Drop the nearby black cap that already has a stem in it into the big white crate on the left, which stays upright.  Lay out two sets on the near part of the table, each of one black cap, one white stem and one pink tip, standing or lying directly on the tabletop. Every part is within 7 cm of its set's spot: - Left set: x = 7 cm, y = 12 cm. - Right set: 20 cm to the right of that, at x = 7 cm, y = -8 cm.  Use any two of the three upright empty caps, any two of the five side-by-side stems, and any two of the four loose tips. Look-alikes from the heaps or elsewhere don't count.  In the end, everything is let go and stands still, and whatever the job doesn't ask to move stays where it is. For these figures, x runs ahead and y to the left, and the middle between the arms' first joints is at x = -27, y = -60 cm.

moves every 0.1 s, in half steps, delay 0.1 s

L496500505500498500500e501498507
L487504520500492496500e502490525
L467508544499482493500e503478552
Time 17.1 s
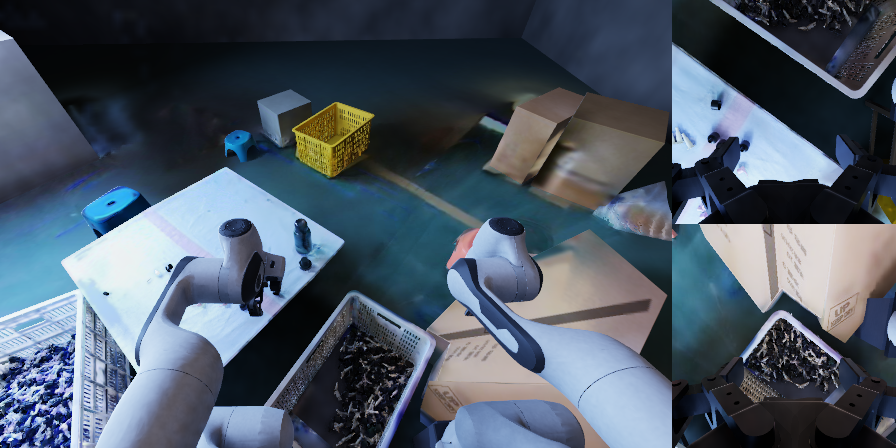C548 R592705354502600500507500400085e598622236 L442705353498600501501501400085e445620236

L442516573499468488500e503466591
L412530599498456484500e499456631
L379548619496444481500e492454667
L346570631496436481500e478458698
L310592632495428482500e461472721
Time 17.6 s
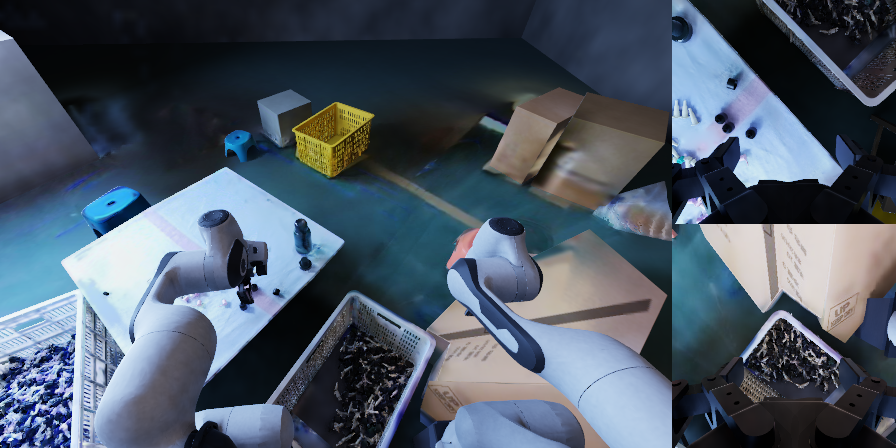C548 R592705354502600500507500400085e598622236 L423709369506600504531502405085e443616254

L277614622493422486500e441490732
L334592588493442490500e449500679
L316606574492440492500e437518676
L296618556493436495500e424536672
L256638536494428499500e408554673
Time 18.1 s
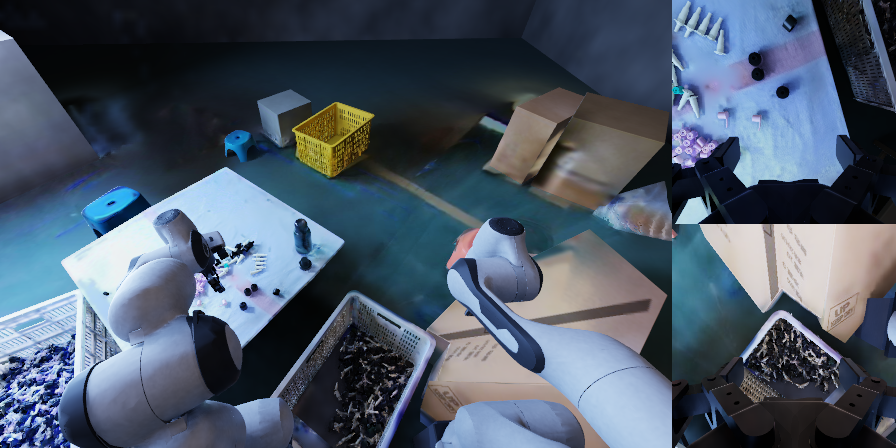C548 R592705354502600500507500400085e598622236 L386727381509600505566498425085e434616283

L309612520495446502500e425548635
L303624500492448503500e417562627
L311626486493448506500e416572616
L303630472494446508500e410580609
L312628456494450508500e411582596
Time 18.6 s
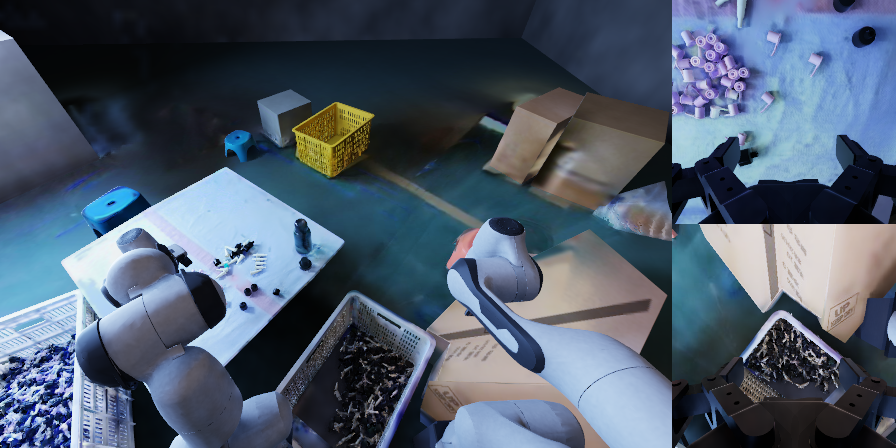C548 R592705354502600500507500400085e598622236 L353746377504600503586498449085e422624301

L342612456492460508500e424576578
L392580472495472507500e444560556
L441546496498482504500e469540536
L473522512501490503500
L490508517502494501500
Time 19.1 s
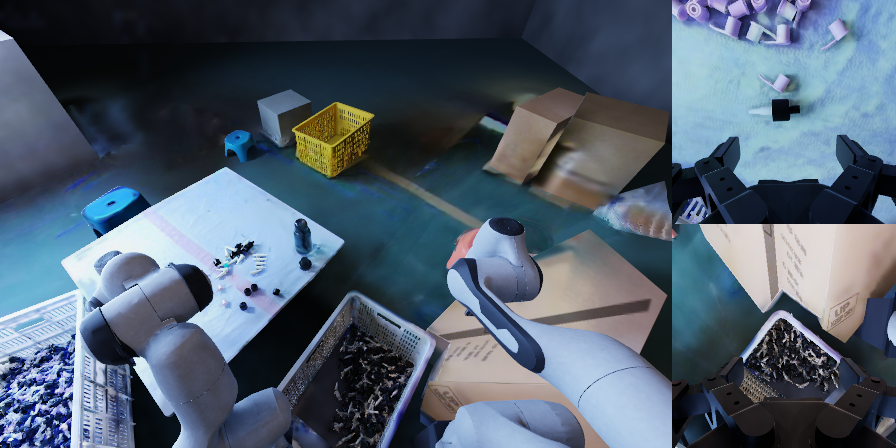C548 R592705354502600500507500400085e598622236 L333761369501600499593499464085e412633311

L494504513
L498506510
L499508508
L499510506
L498508504
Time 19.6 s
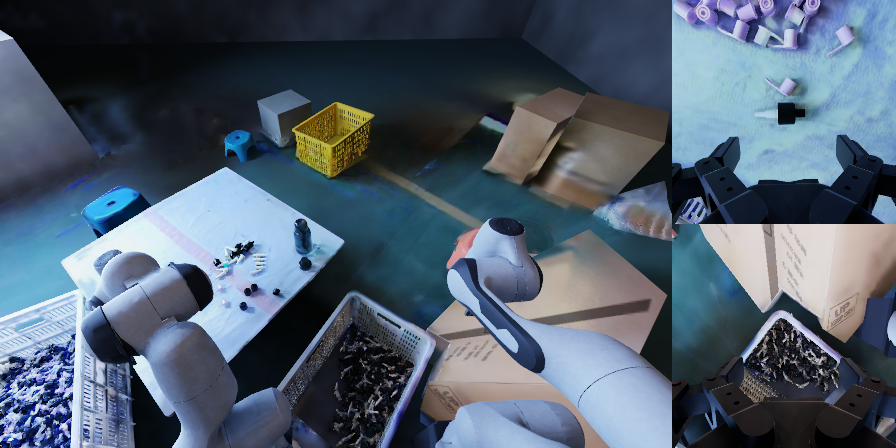C548 R592705354502600500507500400085e598622236 L333760371501600500594499466085e412633312

L497506501
L496502500
L496498498
hold
hold
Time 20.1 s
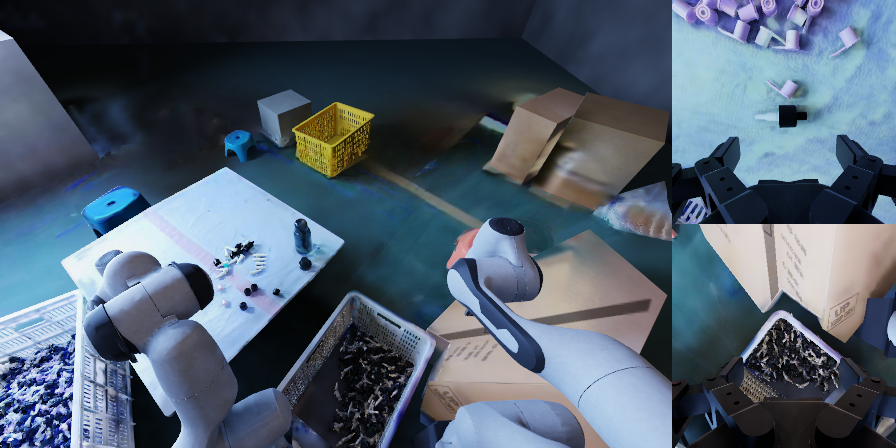C548 R592705354502600500507500400085e598622236 L332761371501600500594499466085e411635313

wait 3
L498526510
L496546518
L494558524
L495564522
L495560517
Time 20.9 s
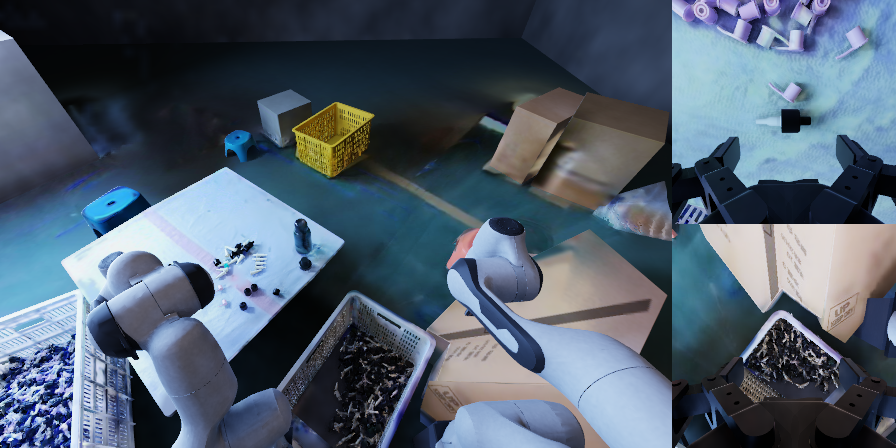C548 R592705354502600500507500400085e598622236 L332767373500600500594500467085e410637315

L496552514
L496542509
L497534507
L497528507
L497524507
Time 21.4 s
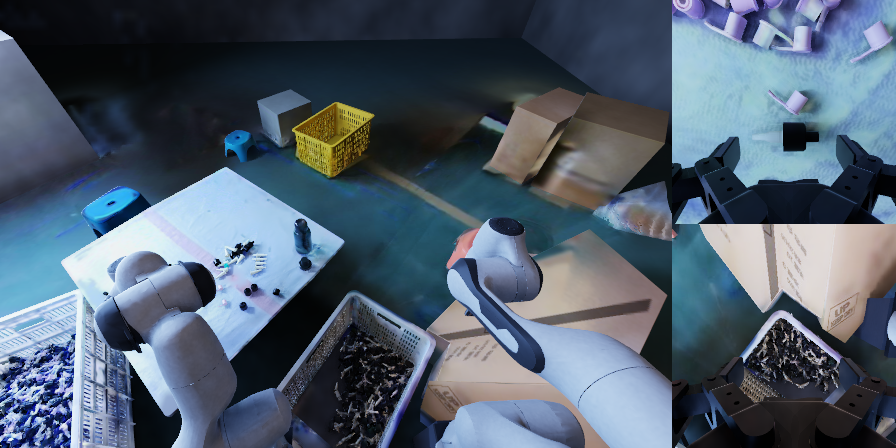C548 R592705354502600500507500400085e598622236 L332775373500600499594500467085e408642319

L497524507
L498524505
L498520505503504497500
L498516505503504497500
L498510505503506497500
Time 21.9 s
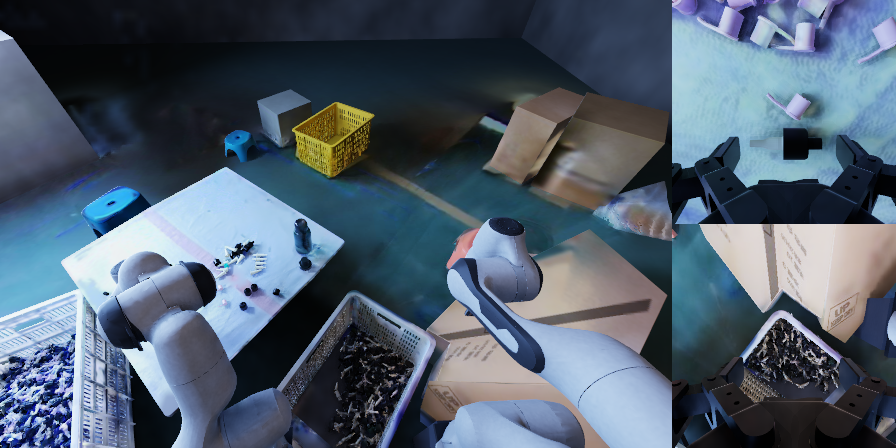C548 R592705354502600500507500400085e598622236 L332778373499600499595500467085e407643321

L498506505503504497500
L498504505503504497500
L498504505
L498504504
L499504502
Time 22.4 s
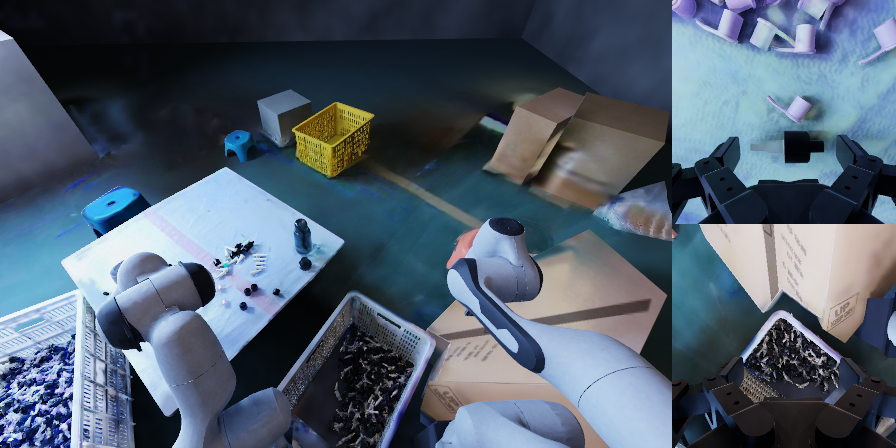C548 R592705354502600500507500400085e598622236 L331778374500600500594500466085e407644320

hold
hold
hold
hold
hold
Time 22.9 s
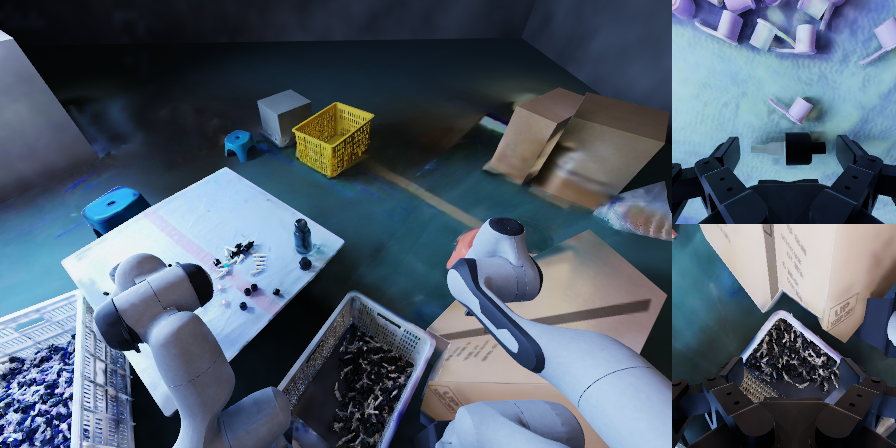C548 R592705354502600500507500400085e598622236 L331778374501600500594499465085e406644320

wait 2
L501504498
L501508498
L501508498500500500460
L501506498500500500460
L500504500500500500460
L500500500500500500460
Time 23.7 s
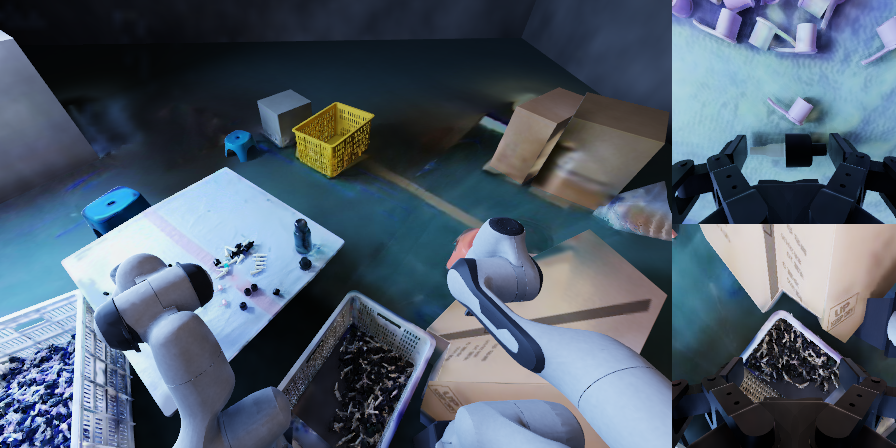C548 R592705354502600500507500400085e598622236 L331779374501600500594499466063e406644320

L500500500500500500460
L500500500500500500460
L502500501500500500460
L503502499498500499464
L503504497498500499471
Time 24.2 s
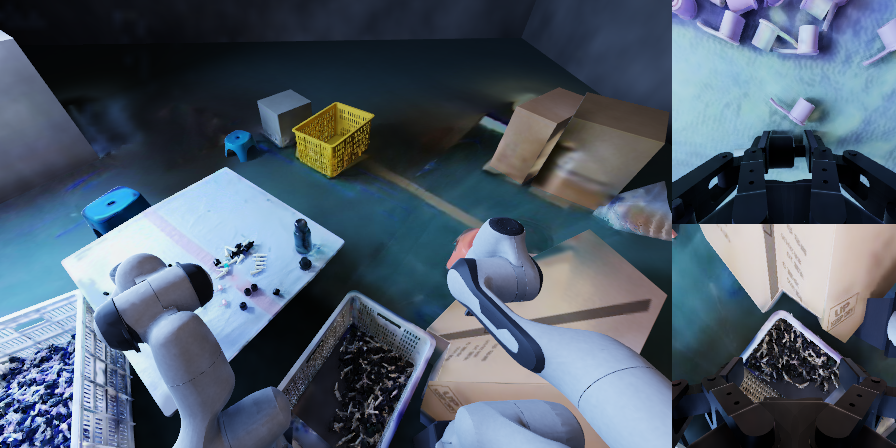C548 R592705354502600500507500400085e598622236 L331779374500600501594500466029e406644320

L503504497498500499471
L503504497498500499471
L503504497
L503504497
L503504497
L503504497
L502472496
L500442496
L483428475498508499490
L466416454500514500490
L450412434499518502490
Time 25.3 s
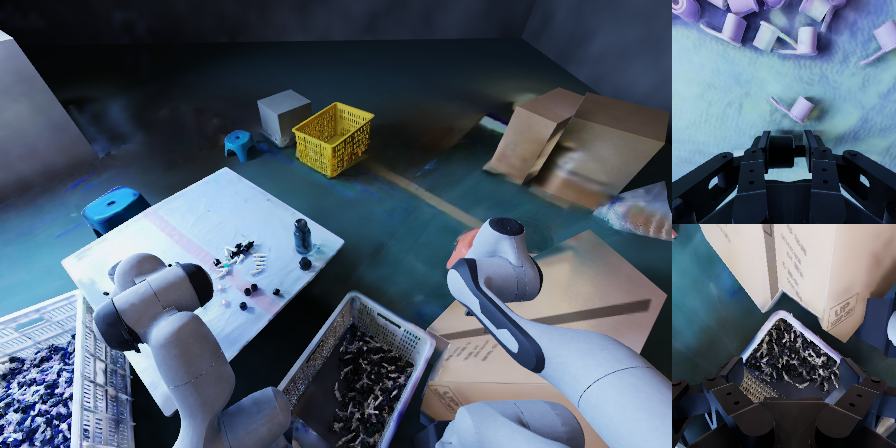C548 R592705354502600500507500400085e598622236 L329775374501600501593500463029e405643319

L442428419498520499490
L441444410498520499490
L442458409498522499490
L459466429498516499490
L460470432498518499490
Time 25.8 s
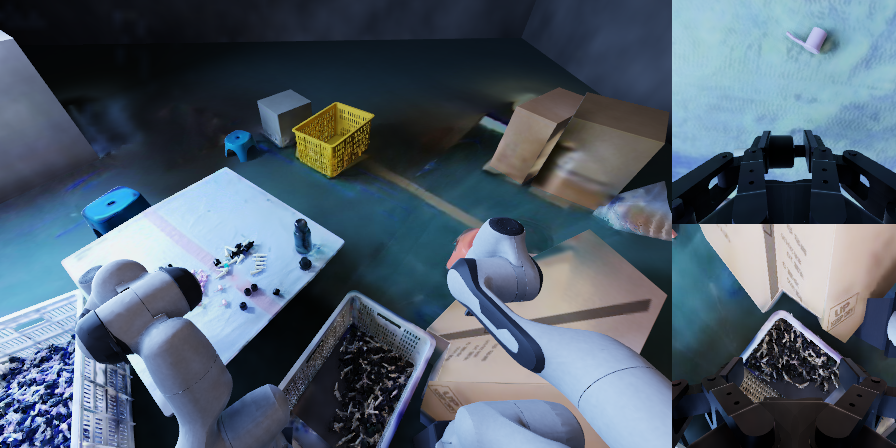C548 R592705354502600500507500400085e598622236 L317770360500600501589500454029e402640313

L458470433498520499490
L450470425498522499490
L459470440498516499490
L453470438498516499490
L450472436498518499490
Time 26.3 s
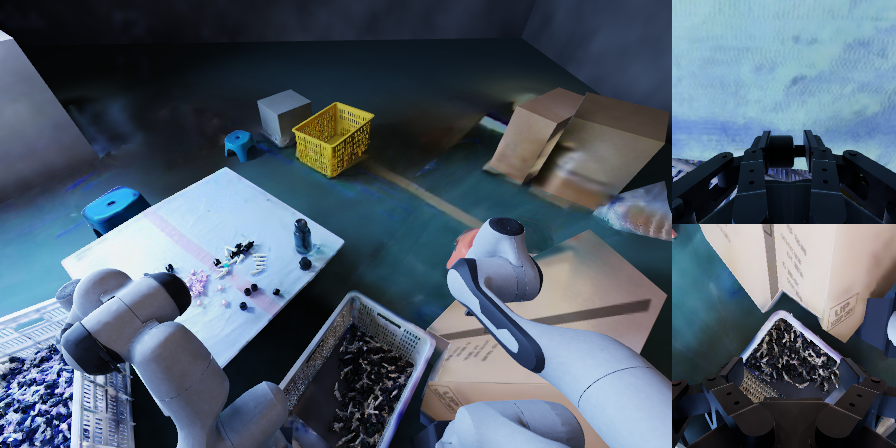C548 R592705354502600500507500400085e598622236 L310769349501600501584500446029e398640309

L441474430498522499490
L451476443498516499490
L445480441498516499490
L444482440498518499490
L436484432498522499490
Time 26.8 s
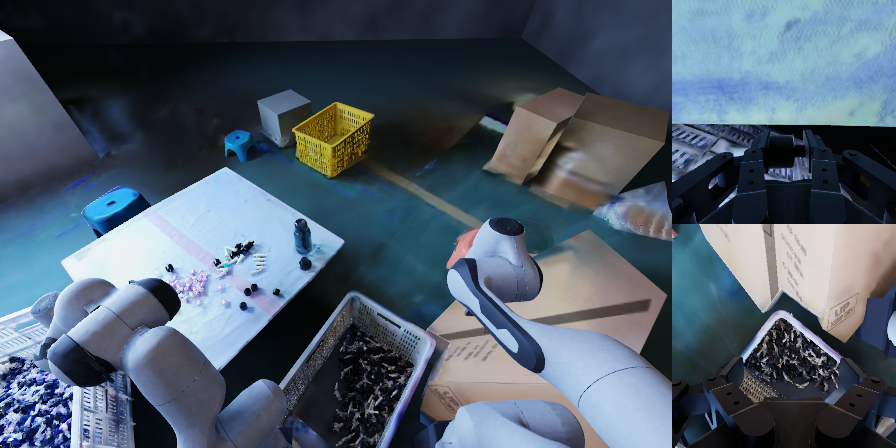C548 R592705354502600500507500400085e598622236 L301768338501600501578500438029e394641305

L447484446498518499490
L445484443498518499490
L441484441497518501490
L435484434497520501490
L447484446498516499490
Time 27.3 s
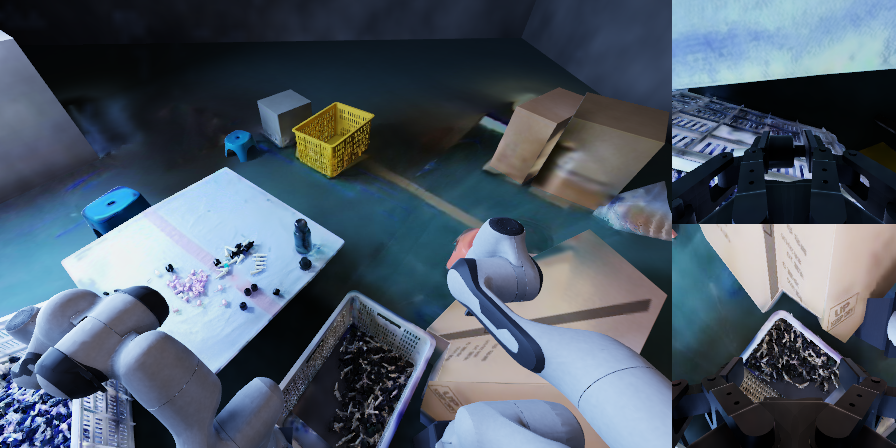C548 R592705354502600500507500400085e598622236 L291768325500600501571500429029e389644301

L445484443498518499490
L440484438498520499490
L432482431498522499490
L444482444498516499490
L441482441498516499490
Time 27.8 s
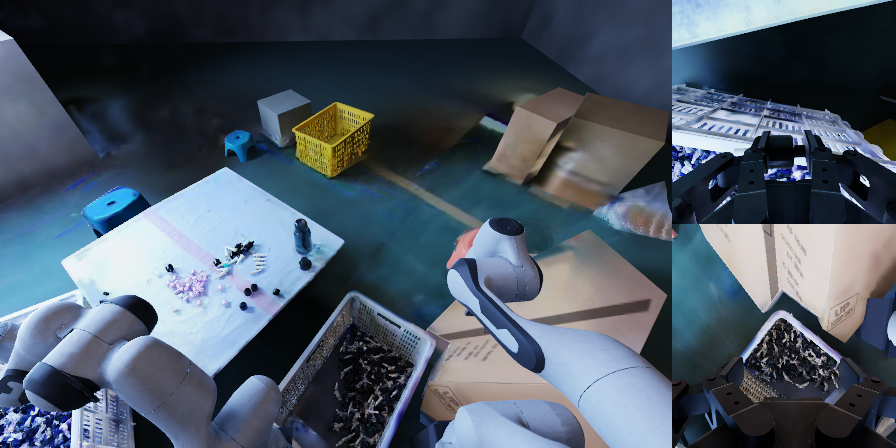C548 R592705354502600500507500400085e598622236 L281768314500600501563500423029e384647296

L440484438498518499490
L432482432498520499490
L444482444498516499490
L439482440497516501490
L436482437497518501490
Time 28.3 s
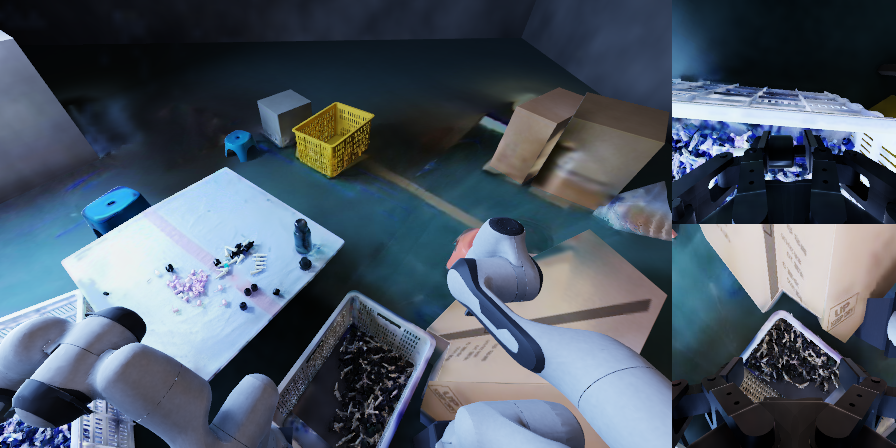C548 R592705354502600500507500400085e598622236 L272768304500600501556501417029e378652292

L433482433497520501490
L443482442498516499490
L447482446496514498490
L451482452496514498490
L455482458497514501490
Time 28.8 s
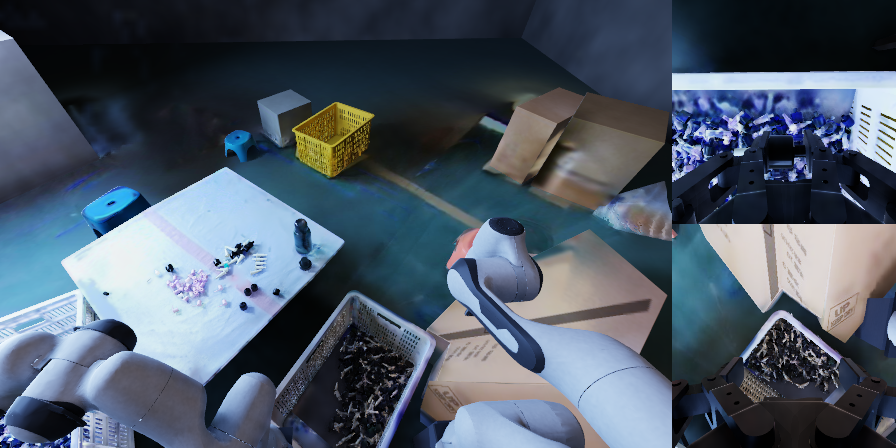C548 R592705354502600500507500400085e598622236 L264769295501600501548500413029e374657288

L460480462497512501490
L464480467497510501490
L470478469498508499490
L473478473498506499490
L475478473498506499490
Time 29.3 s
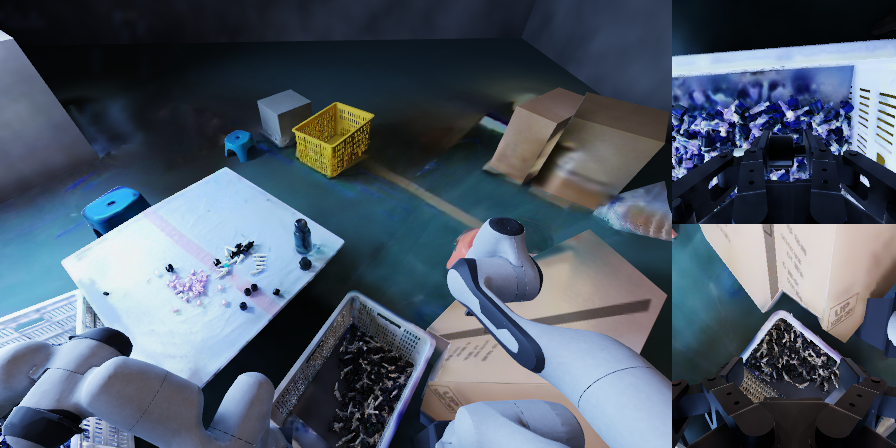C548 R592705354502600500507500400085e598622236 L261769291501600501545501411029e371661286

L475478473496506500490
L475478473496506500490
L479478478497504501540
L484478482497504501540
L488476484498502499540
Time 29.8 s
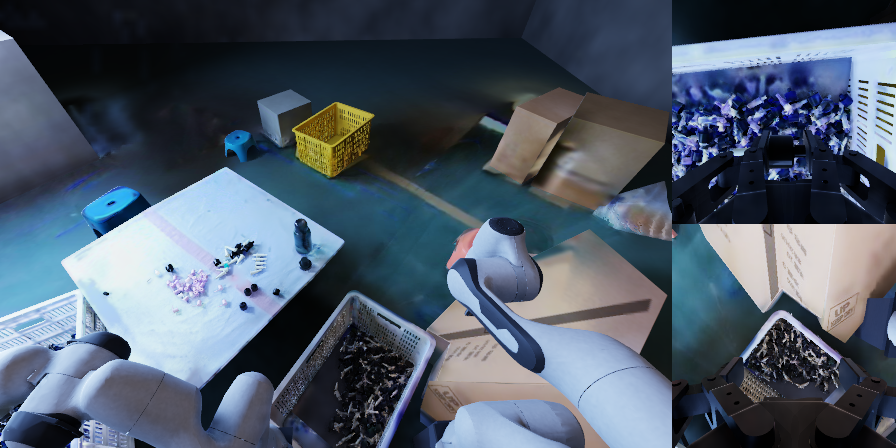C548 R592705354502600500507500400085e598622236 L258769289500600501543501410037e370663284

L489476484498502499540
L490476487498502499532
L490476487497502501523
L492478488497502501515
L495484491498500499506
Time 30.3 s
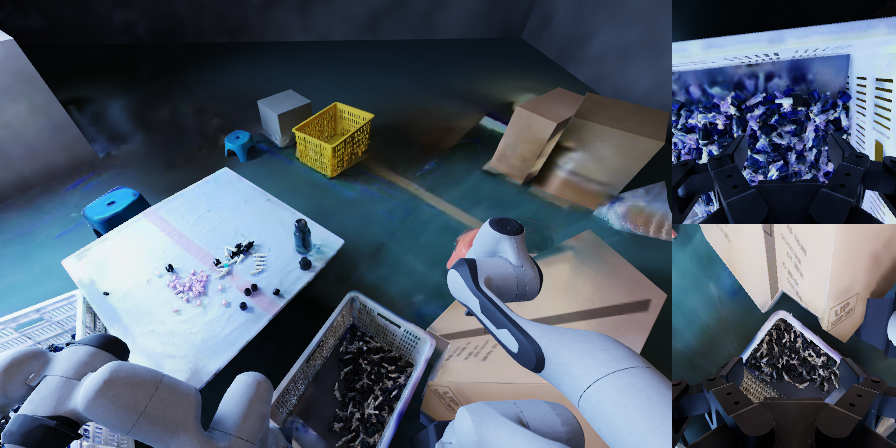C548 R592705354502600500507500400085e598622236 L257767287500600500542500409077e370664284

L502490496
L503496499
hold
L504500502
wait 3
L508500521500506500500e505492509
L526500575500522500500e515482531
L555500653500548500500e533464565
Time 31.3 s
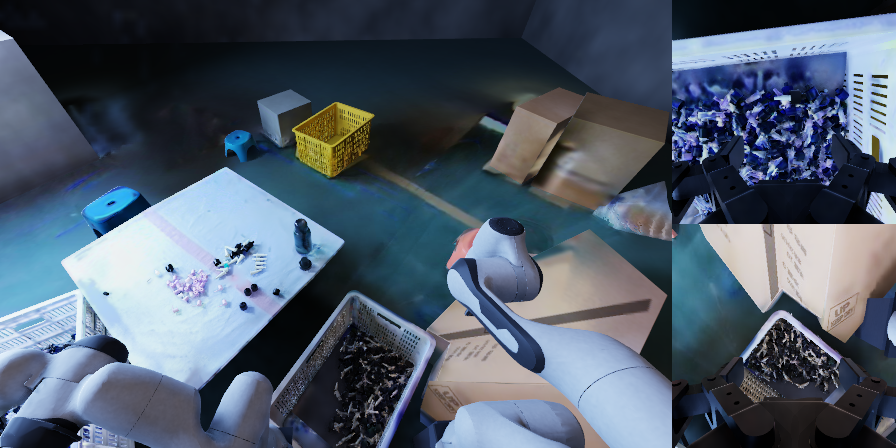C548 R592705354502600500507500400085e598622236 L257766289501600500540500408077e371663286

L599500736499576502500e557444599
L588496697498564504500e552446584
L626496729498578504500e573432596
L669494741498596504500e595420597
L637494670500578504500e577430567
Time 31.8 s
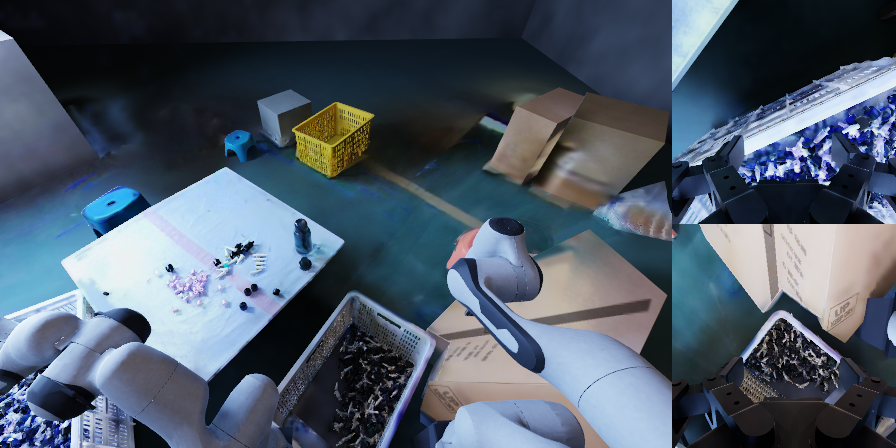C548 R592705354502600500507500400085e598622236 L274768332503600500496500400077e379658300

L680494691500588504500e597422572
L715494692502600505500e613416566
L669494632502578505500e591430542
L695494632502582505500e603428539
L698494610502582505500e601432529
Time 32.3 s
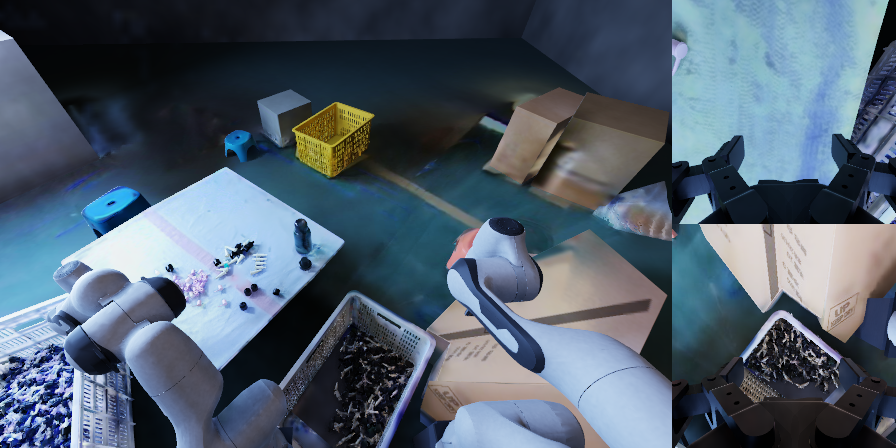C548 R592705354502600500507500400085e598622236 L311768374503600498440500420077e396648314

L691494591502580505500e597436519
L652494561502562505500e579446509
L589492522505538504500e551460499
L532490492505520504500
L497492477505508504500
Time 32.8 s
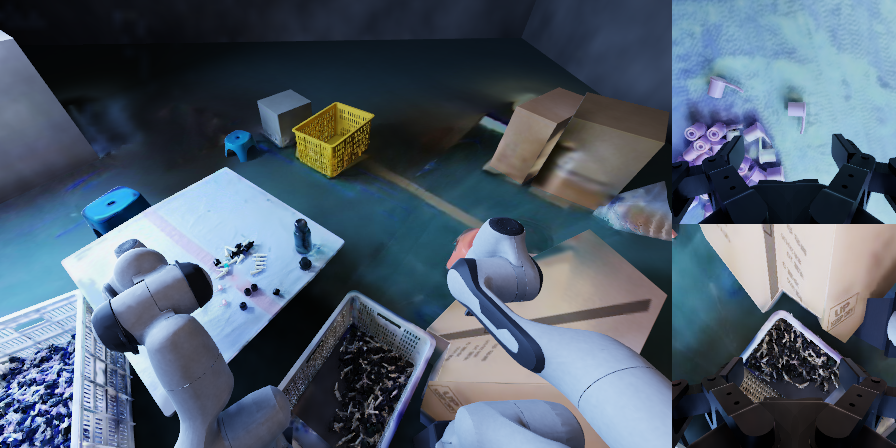C548 R592705354502600500507500400085e598622236 L335768387502600498419500442077e406642319

L486492476505504504500
L490494483505502504500
L494496489505502504500
L499496493
L502496496
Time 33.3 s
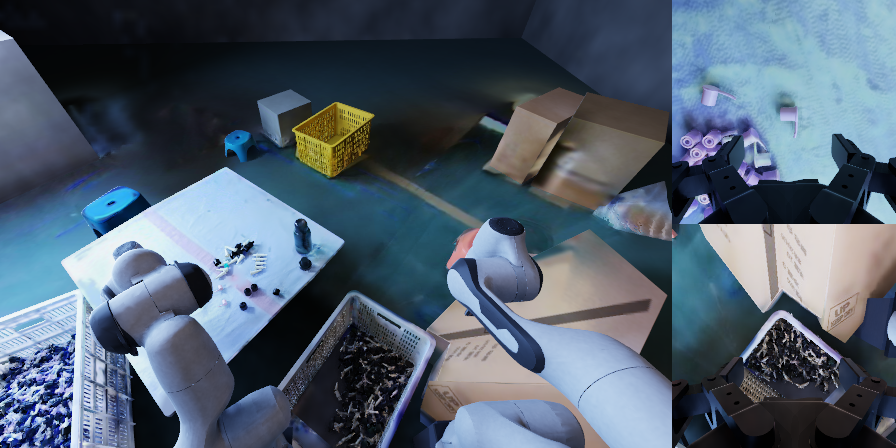C548 R592705354502600500507500400085e598622236 L333768384500600499418499443077e407641317

L503496499
L503498503
L503500503
L502502505
L500502504
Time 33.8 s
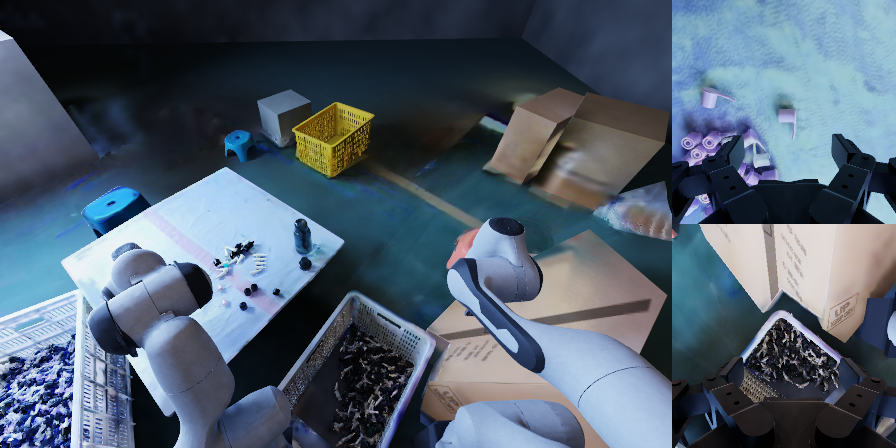C548 R592705354502600500507500400085e598622236 L334767384500600500418500443077e408640317

hold
hold
L497502501
L497502501
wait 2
L504520491500500500463
L507532484500498500463
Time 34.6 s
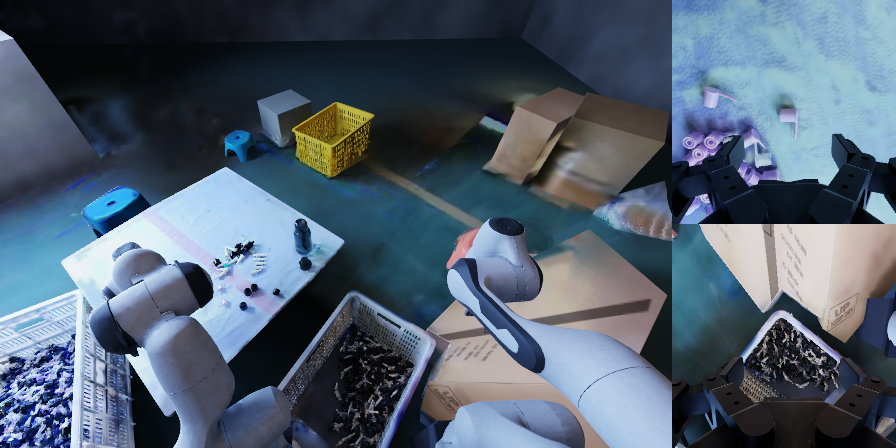C548 R592705354502600500507500400085e598622236 L334768383500600500418500443069e408640317

L510542478500498500466
L508536482500498500476
L503534488500500500485
L500530496500500500494e478510495
L498528499e476512494
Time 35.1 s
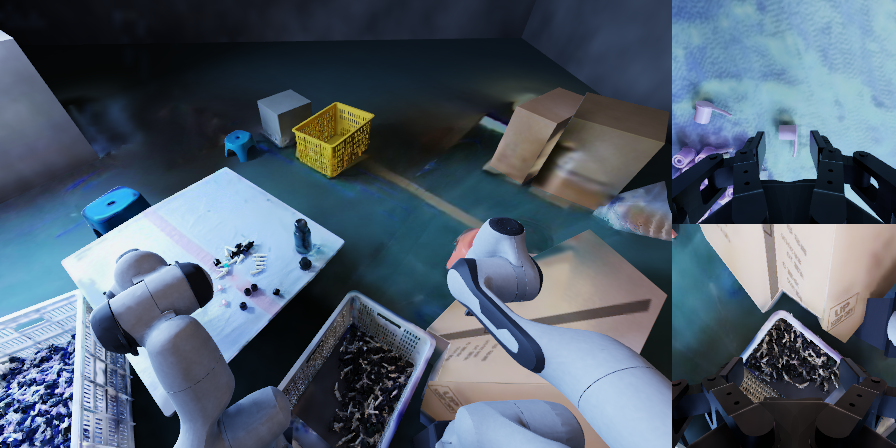C548 R592705354502600500507500400085e598622236 L336773381500600499419500442040e407641318

L497528501
L496528500
L496526500
L496526500
L495522502
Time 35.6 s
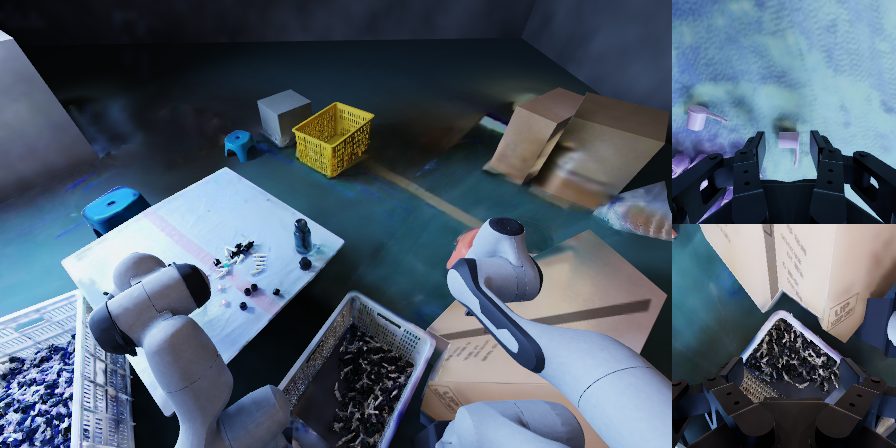C548 R592705354502600500507500400085e598622236 L336777381501600500419501442040e405642318

L495516502e476510489
L495512502e477506488
L493508501
L492506503
L492504503
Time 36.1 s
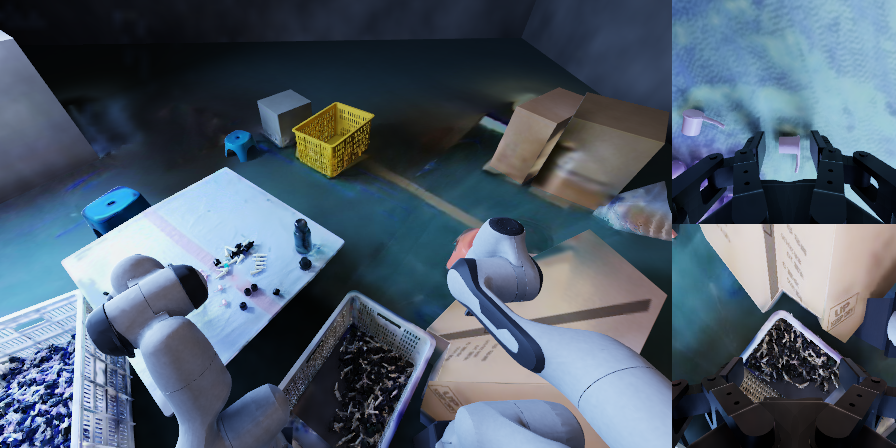C548 R592705354502600500507500400085e598622236 L336778380501600500418500442040e404643317

L496504505
L496504505
L496502505
L497502503
L497502503
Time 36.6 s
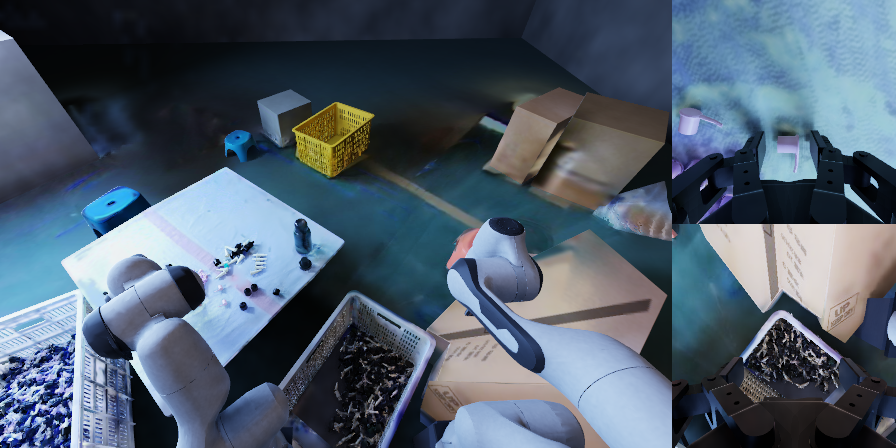C548 R592705354502600500507500400085e598622236 L335779381500600499419500442040e402643317

hold
hold
hold
hold
hold
L501498498500500500460
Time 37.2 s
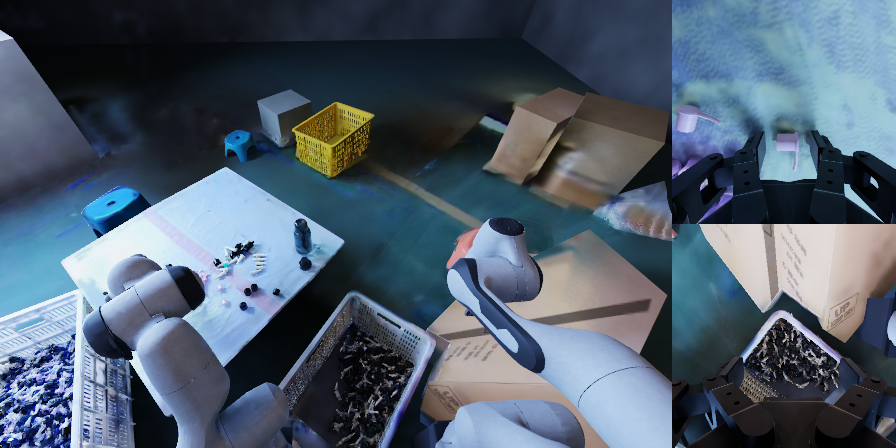C548 R592705354502600500507500400085e598622236 L335779381500600500419500442039e402644317

L501498498500500500460
L501498498500500500463
L501498498500500500472
L500500496500500500481
L501500494500500500482
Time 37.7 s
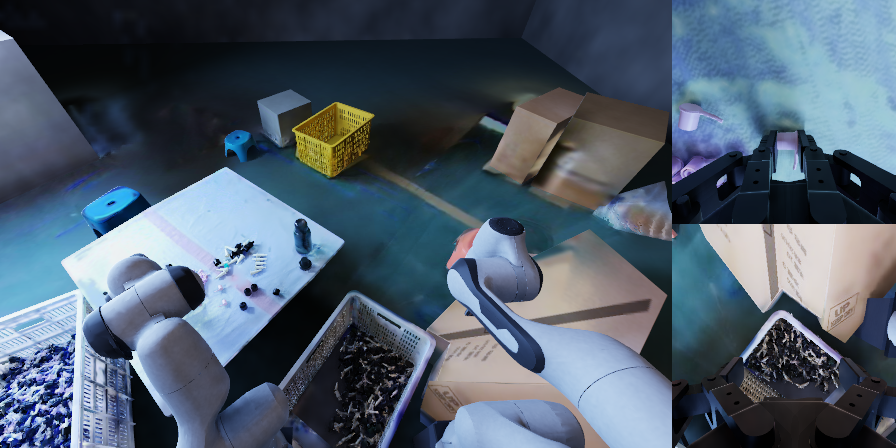C548 R592705354502600500507500400085e598622236 L335779381500600500418500442018e402643316

L501500494500500500482
L502500496500500500482
L502500496
L503500497
L503500497
L503500497
L503472497
L503444497500498500490
L500422465500484500490
L500406432498470499490
L502420402497464497490
L507440390497464497490
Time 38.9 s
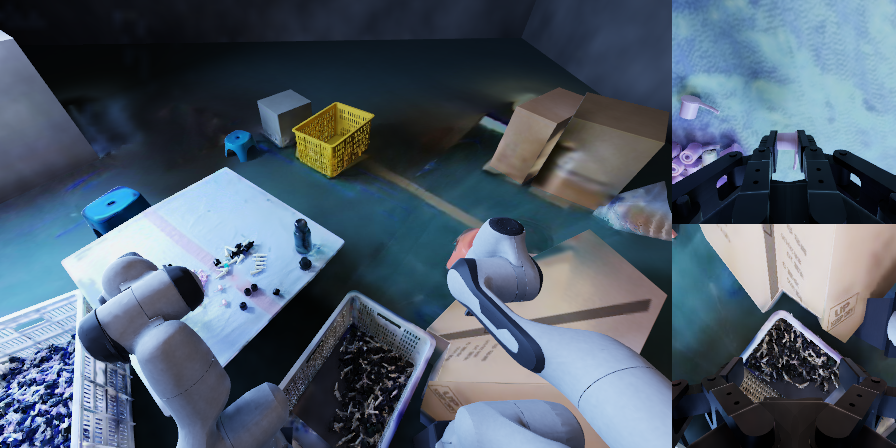C548 R592705354502600500507500400085e598622236 L332769374498600500426498433018e405638312

L515462393498466495490
L517480398500466496490
L515488402502466496490
L509492410503466497490
L508506418505466498490
